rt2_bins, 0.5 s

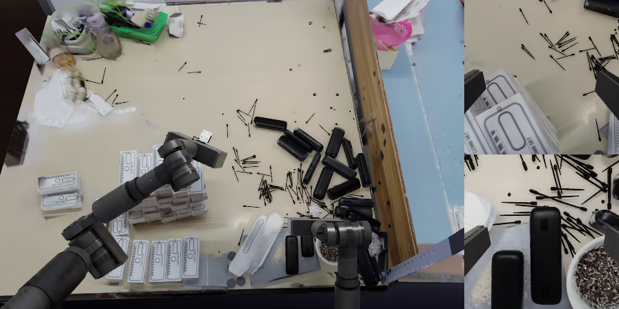R 424 -267 112, 39 -2 -92, -5 -100 0, 80. L 602 37 268, 44 -22 -87, -45 -89 0, 80. Camera 25 -41 1354, 46 1 -89, -2 -100 -1

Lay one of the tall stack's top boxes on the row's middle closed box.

0 128 128 128 128 128 128 0 70 149 120 154 202 208 0
